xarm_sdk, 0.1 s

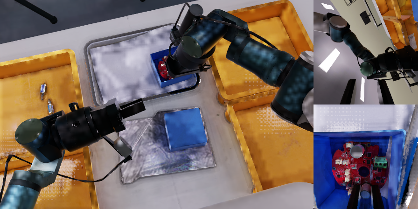R 459 -115 38, 11 18 -98, 8 -98 -17, 16. L 309 46 224, 11 -99 7, 51 0 -86, 33. Camera 63 67 875, 34 -9 -94, -26 -97 0
right.set_servo_cartesian([458.7, -114.9, 37.8, -169.9, -7.0, 3.1])
right.set_gripper_position(287)
left.set_servo_cartesian([309.2, 45.7, 224.0, -85.3, 30.6, -171.1])
left.set_gripper_position(585)

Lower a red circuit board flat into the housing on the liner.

right.set_servo_cartesian([461.0, -113.4, 36.9, -167.9, -5.6, 4.0])
right.set_gripper_position(32)
left.set_servo_cartesian([309.4, 45.8, 224.0, -85.4, 30.6, -171.1])
left.set_gripper_position(600)
